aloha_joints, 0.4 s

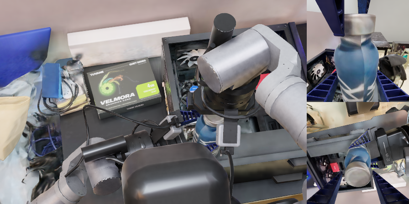R joints -14 -172 -14 -113 -170 69 122, 279 -165 435, 0 0 -100, 17 99 0, 68. L joints -31 26 -38 -129 58 37 106, 280 -172 344, 18 -98 -4, -98 -18 0, 71. Camera -70 30 1332, 41 -7 -91, -16 -99 0
[-0.534, 0.459, -0.666, -2.253, 1.015, 0.650, 1.857, 0.69, -0.239, -2.993, -0.252, -1.964, -2.963, 1.203, 2.132, 0.65]

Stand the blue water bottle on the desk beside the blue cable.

[-0.534, 0.459, -0.666, -2.253, 1.015, 0.650, 1.857, 0.56, -0.229, -2.921, -0.323, -1.898, -2.897, 1.296, 2.203, 0.72]
